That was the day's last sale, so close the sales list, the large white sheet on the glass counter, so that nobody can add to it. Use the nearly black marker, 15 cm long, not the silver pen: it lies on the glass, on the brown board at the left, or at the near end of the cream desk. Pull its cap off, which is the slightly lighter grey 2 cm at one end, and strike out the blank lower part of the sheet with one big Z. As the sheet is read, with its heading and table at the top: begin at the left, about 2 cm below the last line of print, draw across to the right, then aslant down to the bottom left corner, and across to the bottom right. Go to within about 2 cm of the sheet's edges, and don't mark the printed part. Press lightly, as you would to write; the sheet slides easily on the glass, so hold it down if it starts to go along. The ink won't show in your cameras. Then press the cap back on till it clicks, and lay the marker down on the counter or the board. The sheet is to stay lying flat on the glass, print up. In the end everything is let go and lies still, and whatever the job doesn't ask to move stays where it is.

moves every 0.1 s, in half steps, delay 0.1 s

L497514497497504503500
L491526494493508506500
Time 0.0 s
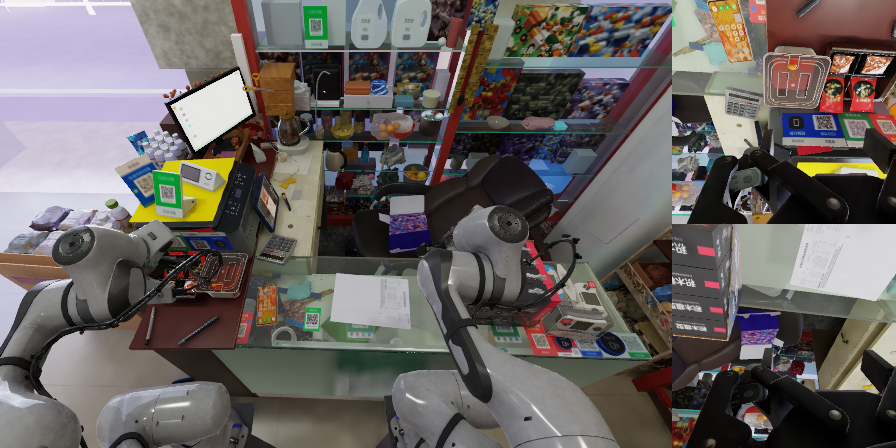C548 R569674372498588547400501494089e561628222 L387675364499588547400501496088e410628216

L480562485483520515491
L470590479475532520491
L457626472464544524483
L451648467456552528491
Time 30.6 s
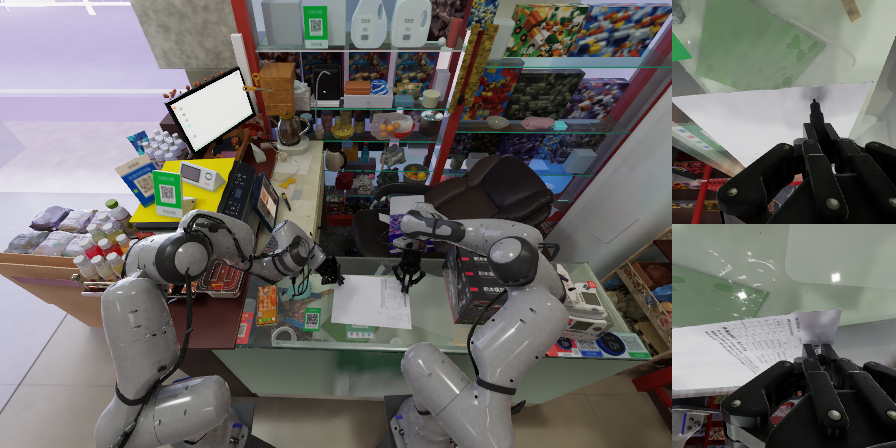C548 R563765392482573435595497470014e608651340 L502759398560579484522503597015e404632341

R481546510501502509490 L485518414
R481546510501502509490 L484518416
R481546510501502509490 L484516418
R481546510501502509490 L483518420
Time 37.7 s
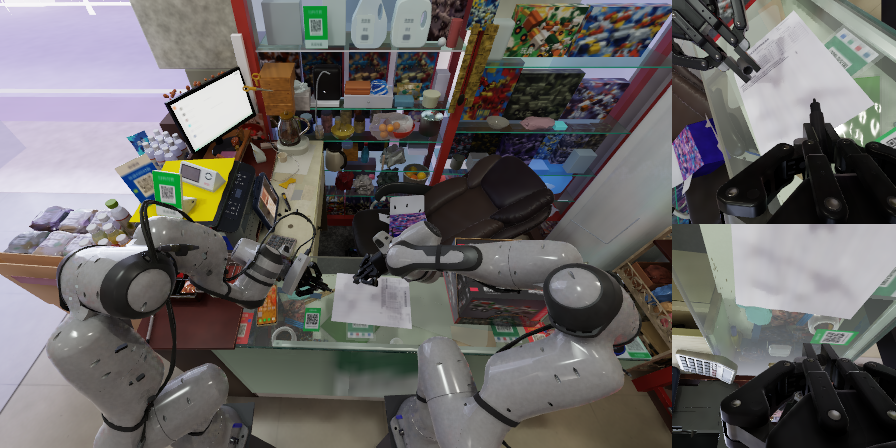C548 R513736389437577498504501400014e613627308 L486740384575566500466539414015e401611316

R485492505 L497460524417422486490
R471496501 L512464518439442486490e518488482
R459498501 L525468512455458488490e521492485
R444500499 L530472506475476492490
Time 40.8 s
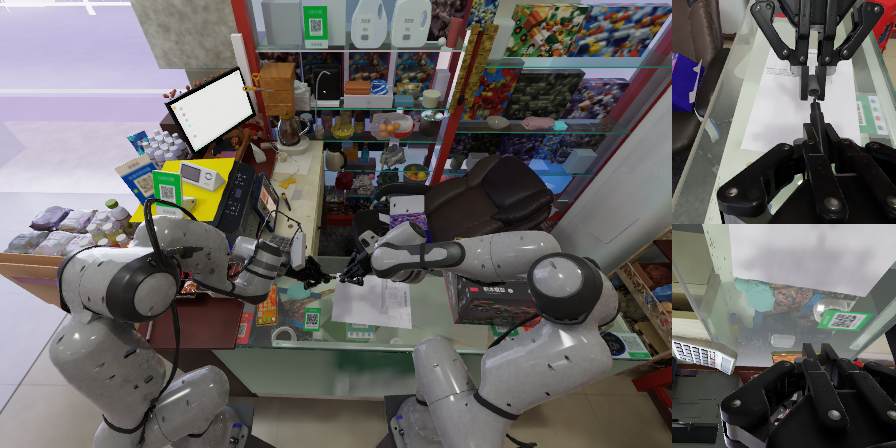C548 R501735389436577499504501400014e608626315 L490735387579561504505499400015e404610314

R485500500 L518500503
R482500501 L522500505
R481500503 L524502505
R488500504 L521502506
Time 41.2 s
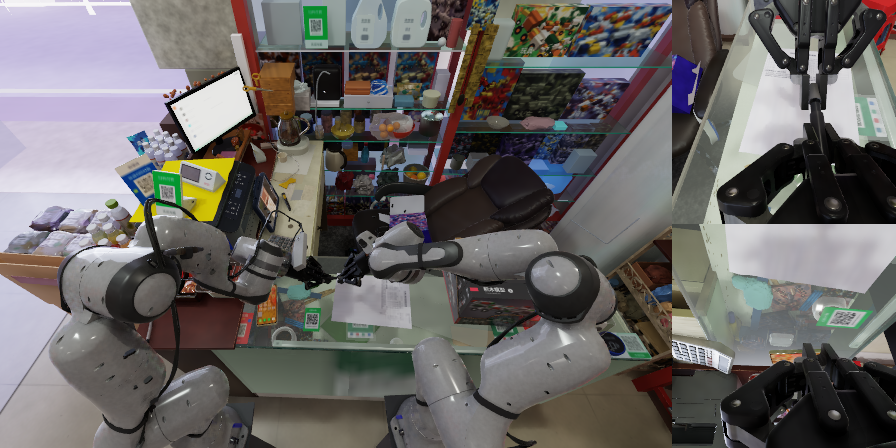C548 R499735388436577498504501400014e607626316 L491734387579561503505499400015e404610314

R493500506 L519504508
R500502506 L516504509
R500500506 L516504509
R500500506 L516504509
R500500506 L516504509
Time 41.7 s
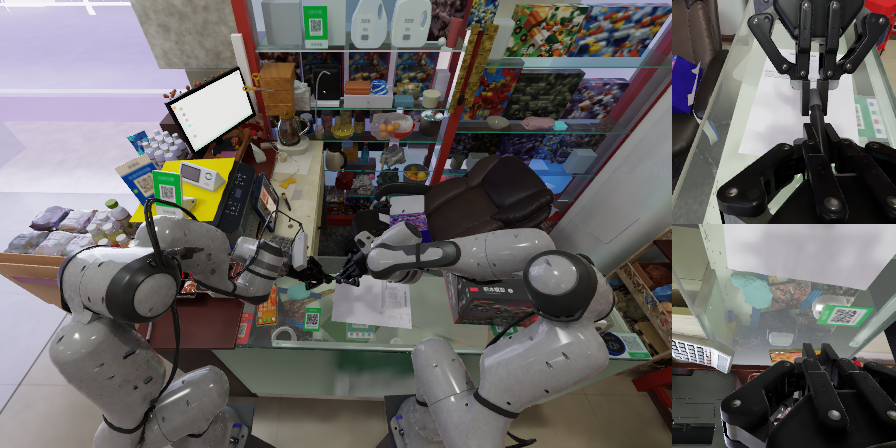C548 R498735388436577498504501400014e606625317 L491734387579561503505499400015e404610314

R498500506 L516504509
R497500503 L513502505
R495500502 L509502504
R497500501 L504502502
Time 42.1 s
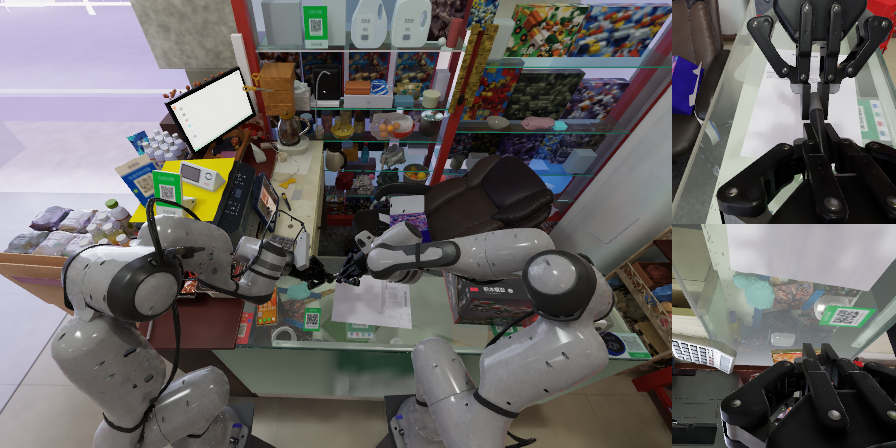C548 R498735389436577499503501400014e606625317 L493735388579561504505500400015e405611315

R496498498
R494496498
R494496498
R494496498
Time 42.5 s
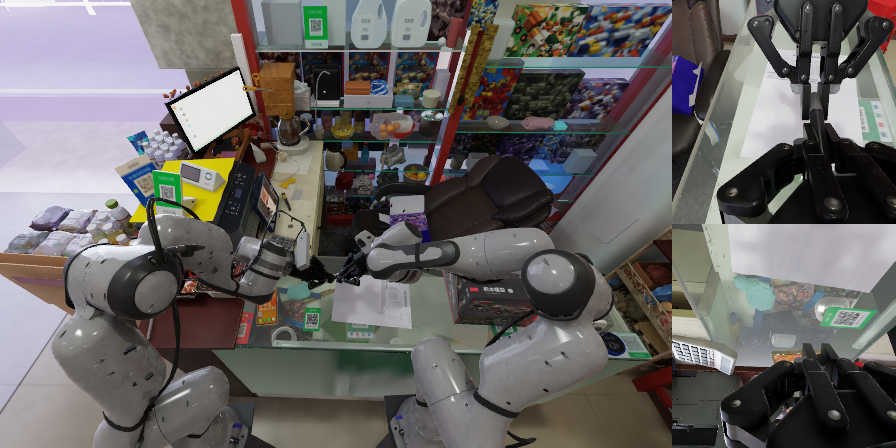C548 R498735389436577499503501400014e606625317 L493735388579561504505500400014e404611316

R489494495 L507496499
R481492492498498504490 L516494498499502497490
R470488488498498506490 L530488495498504495490
R457484485499496508490 L545484490497504492490
R444480479498496510490 L559480487496506490490
R433476475497494514490 L571474485494508487490
R427472473497494514490 L578472484494508487490
R421470470496494516490 L585468483495510485490
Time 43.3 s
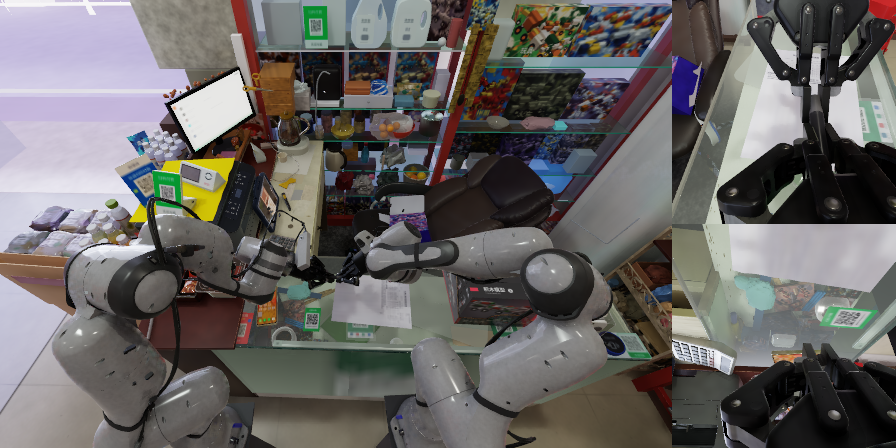C548 R498736389436577499504502400014e605625318 L494735388579561504505500400015e404611316

R421470470496494516490 L586468481495510485490
R422470468496494516490 L584468480495510485490
R420470468496494516490 L584470480495510485490
R420470468496494516490 L584470480495510485490
R420470468496494516490 L584468480495510485490
R420470468496494516490 L584468480494510487490
R420470468496494516490 L584468480494510487490
R420470468496492516490 L584468480494510487490
R433476473497494514490 L570474483494508489490
R447480476495496511490 L557480487496506490490
R469488485498498506490 L533488492498504495490
R491496494499500502490 L512498498498500499490
R504500500500500500490 L497502501499500502490
R517506505502502496490 L485508505500498504490
R517506505 L485508505
R517504505 L485508505
R516504504 L483508504
R516504504 L483506504
R516504504 L483506504
R516504504 L483506504
R516504504 L484506502
R516504504 L484506502
R508502501500500500490 L493504501499498502490
R500500500 L502500501500500500490
L501500503500500500530
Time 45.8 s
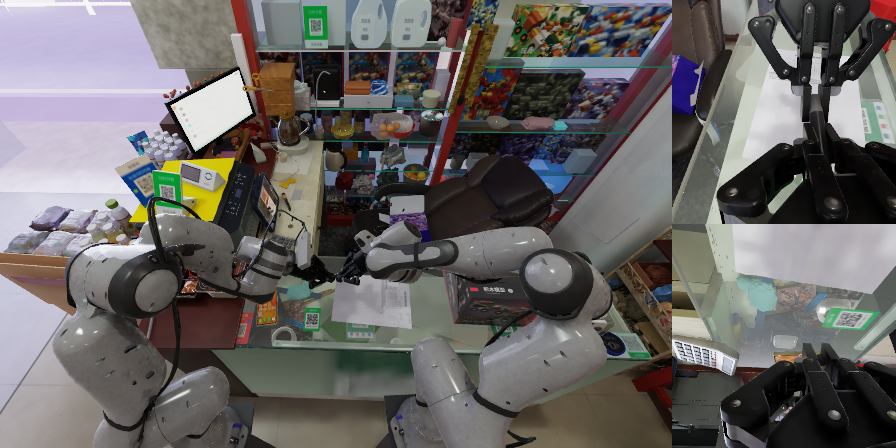C548 R498736390437578500503502400014e605625317 L494735389579561504506500400014e404611317

L501500503500500500530
L501500503500500500530
L507498499498502499520
L511496494499502497511
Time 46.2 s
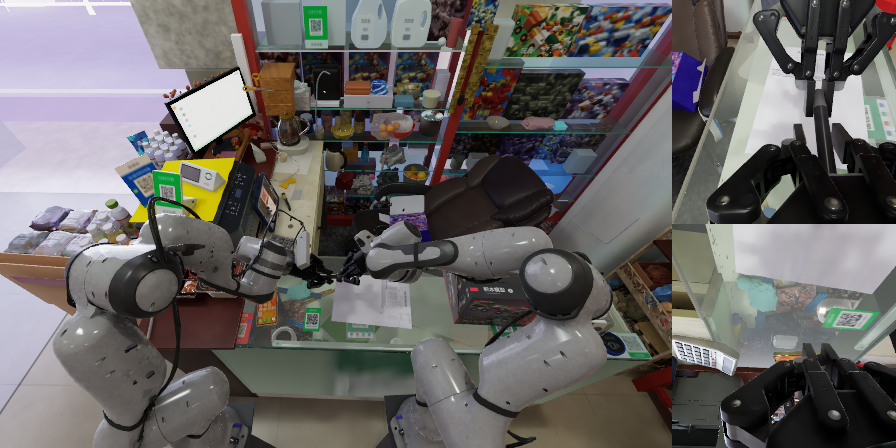C548 R498736390437578500503502400014e605625317 L492736389578562505507500400044e404612317

L510496496
L510496497
L507494499
L506494500
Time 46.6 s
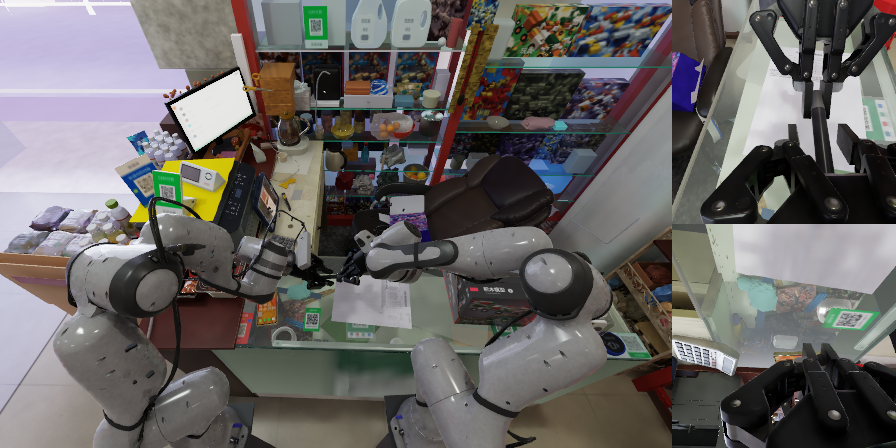C548 R498736390437578500503502400014e605625317 L493736389578562505506500400045e404612317

L504496500
L503496499
hold
L494492498
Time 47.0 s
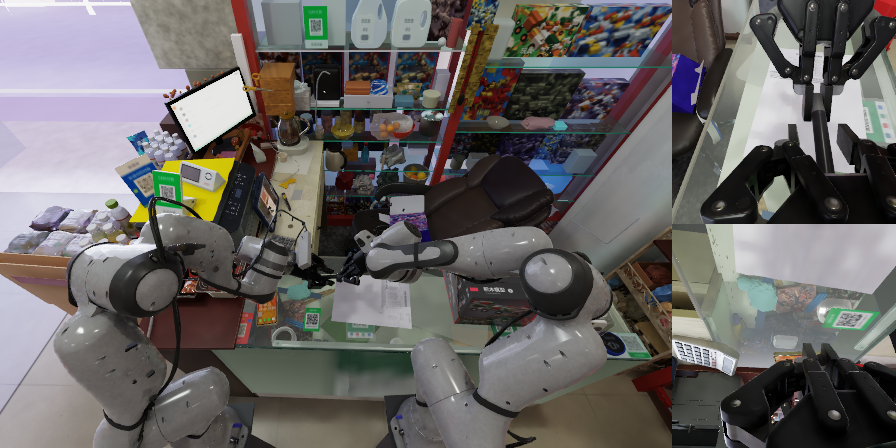C548 R498736390437578500503502400014e605625318 L494735389579561505506500400045e404612317

L486486498
R497502503 L464472498
R493504506 L441458497
R475520524499500497490 L408440493
R459536544 L383430485500500506500
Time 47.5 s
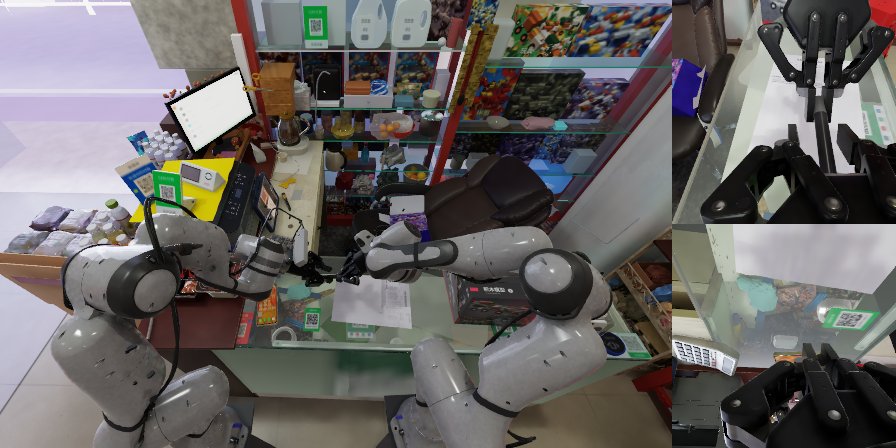C548 R498736390437578500503502400014e604625319 L491732391581559505506499400045e404610314

R428560572499500493490 L372432476501500509500
R405576595497500490490 L369438471500500511500
R399586601497500490490 L394454468499500513500
R399588601497500492490 L418468469499500513500
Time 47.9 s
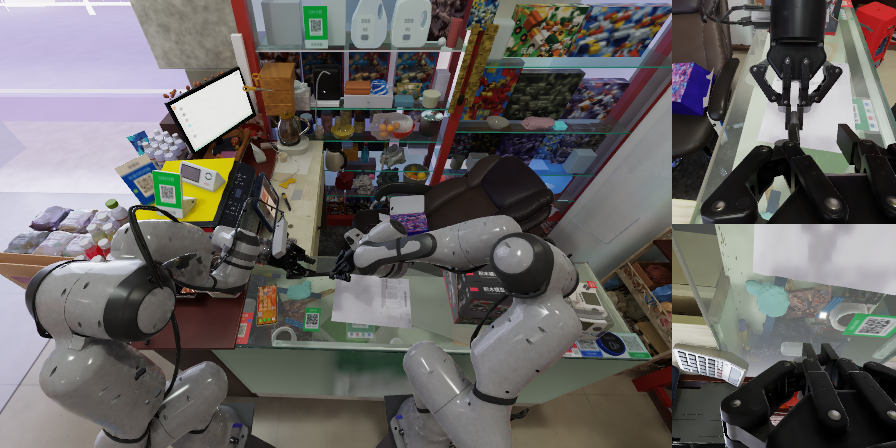C548 R489744399440580499503502400014e595628331 L476721392582557505506499400045e407605303

R425586579 L449484471500500511500
R450586560 L469494475499500508500
R476580538 L479500477500500506500
R491576522 L482502480
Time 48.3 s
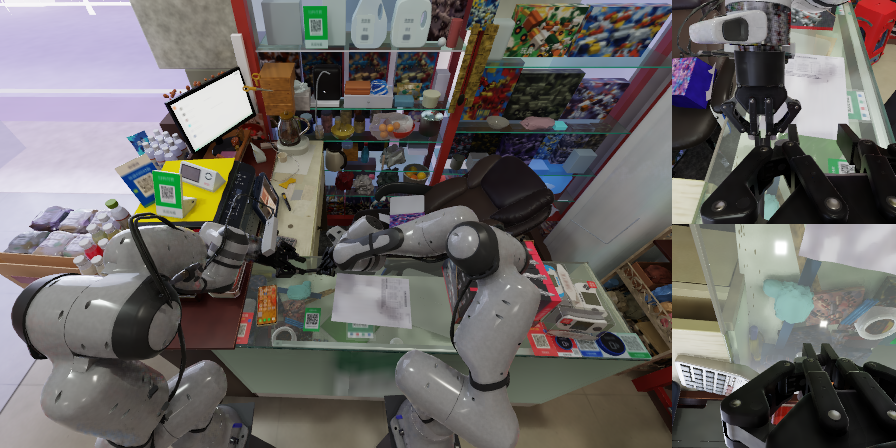C548 R478757410443582499504501400014e581636346 L470718390580560505506500400045e411603296

R495558513 L483504482
R494544509 L483502484
R493526506 L484502487
R493516506 L489500491
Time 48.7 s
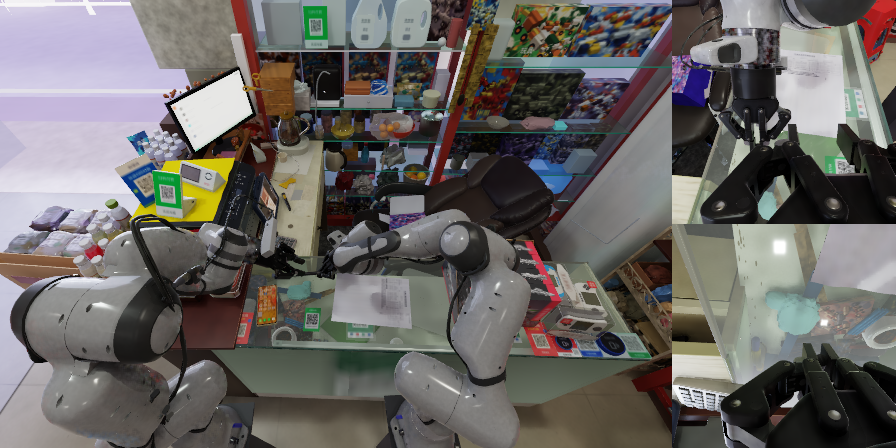C548 R478764411442582498503500400014e581641350 L468718388580560505507499400045e412603294

R494510504 L494500493
R496508505
R497510503
R497510503
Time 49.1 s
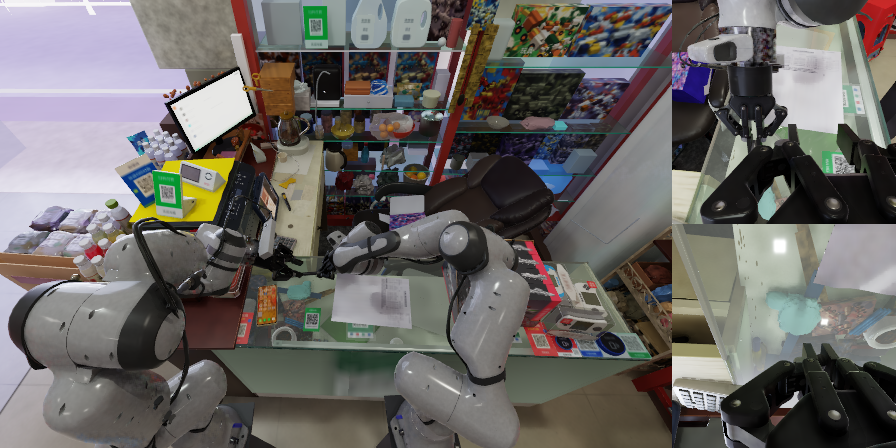C548 R478764411442582498503500400014e581642350 L467718387579562505506500400045e414603292

R497510501 L503500503
R497506501 L503500503
R497504501 L503500503
L503500503
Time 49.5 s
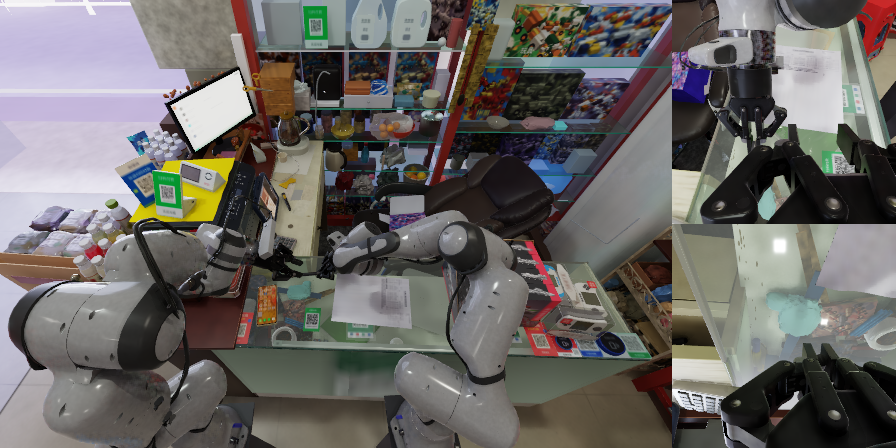C548 R477765411442581498503500400014e581643351 L467718387579562505506500400045e414603292

L503500503
L503500503
L503500503
L503500503
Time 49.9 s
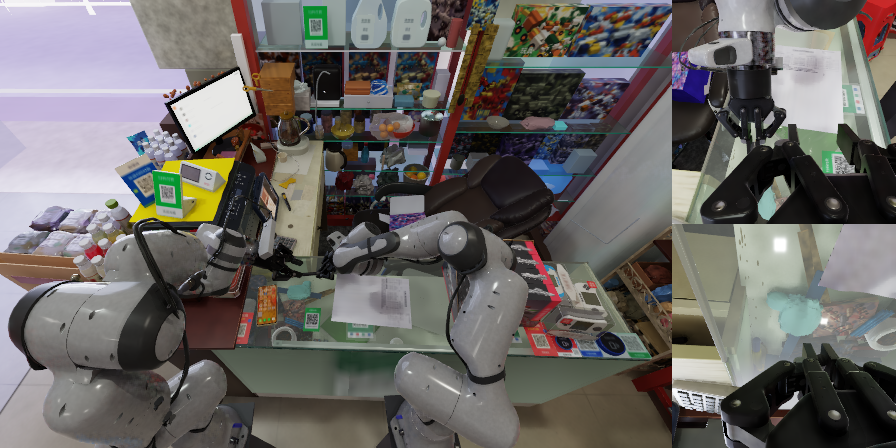C548 R477765412442581498503500400014e581643351 L467718387579561505506500400045e414603292

L503500503
L503500503
L503500503
L503500503
L500498504
hold
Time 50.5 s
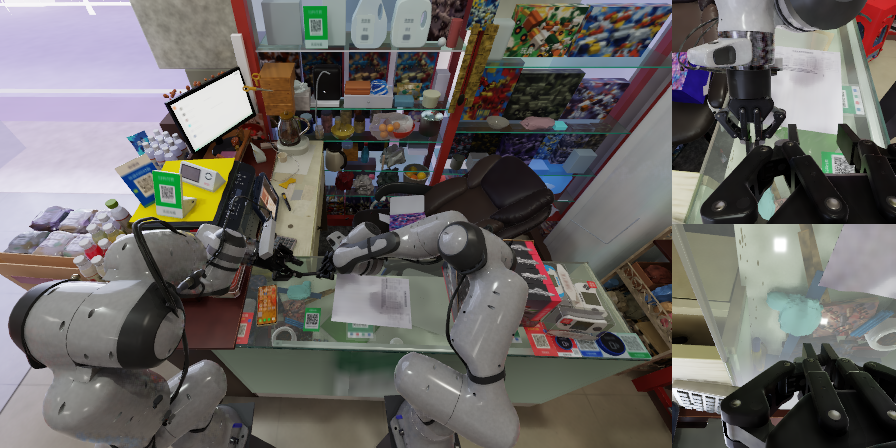C548 R477765412442581498503500400014e581643351 L467718387579561505506499400045e413603293

hold
hold
hold
hold
R500498500500500500525
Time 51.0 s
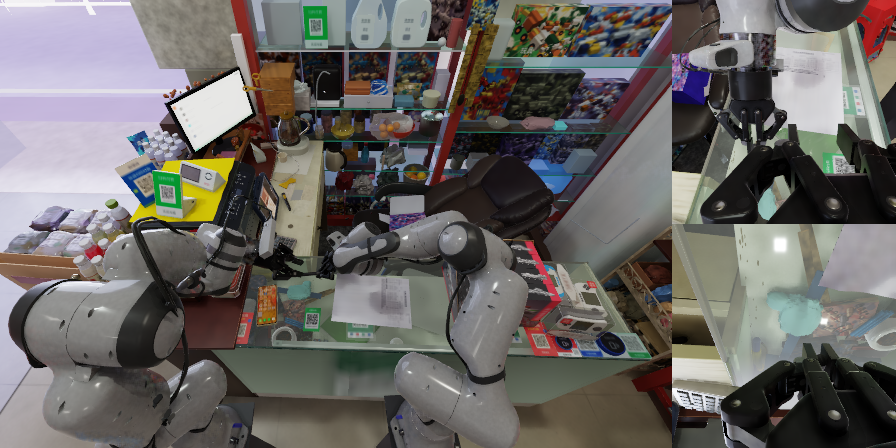C548 R477765412442581498503500400014e581643351 L468718388579561505506500400045e413603293

R500496500500500500525
R500496500500500500525
R500494500500500500516
R502482501500500500506
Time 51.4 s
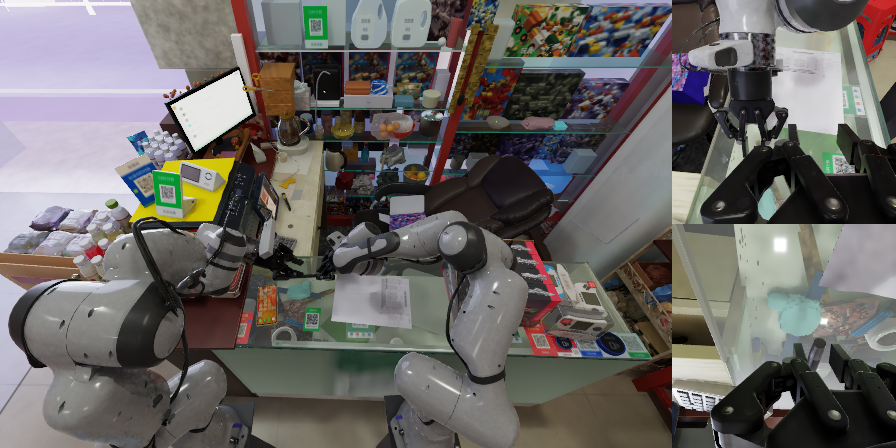C548 R477765412442581498503500400040e581643351 L468718388579561505506500400045e413603293

R502470501
R506440500
R514414497
R529386492
